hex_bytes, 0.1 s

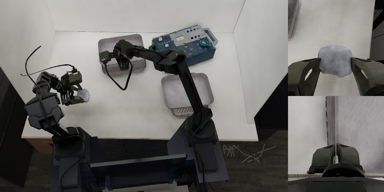R -110 1120 860, -1 96 28, -16 -28 95, 2. L -296 1053 614, 53 84 11, 20 -1 -98, 51. Camera 1233, 0 86 50, 100 0 0

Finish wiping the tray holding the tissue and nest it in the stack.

80D7FF7F5800800800FFF800800800800800800906
